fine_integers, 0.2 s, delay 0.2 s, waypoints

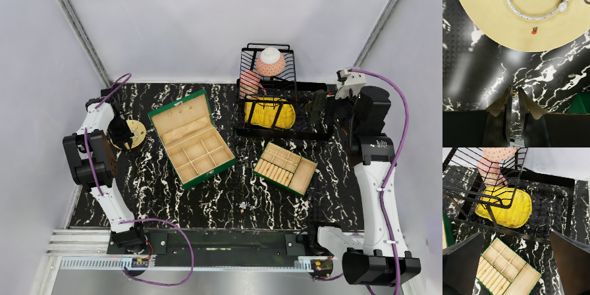R 337 -282 346, 93 20 -31, 20 -98 -3, 84. L 348 387 65, 8 8 -99, 50 -87 -3, 8. Camera -164 4 951, 50 2 -86, 1 -100 -1
33679,-28167,34649,-24250,-2166,-17509,8359,34801,38680,6550,-29776,-7884,-1468,772

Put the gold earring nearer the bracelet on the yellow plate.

33681,-28169,34674,-24244,-2172,-17521,8360,29333,35623,6550,-29816,-7985,-2345,2611
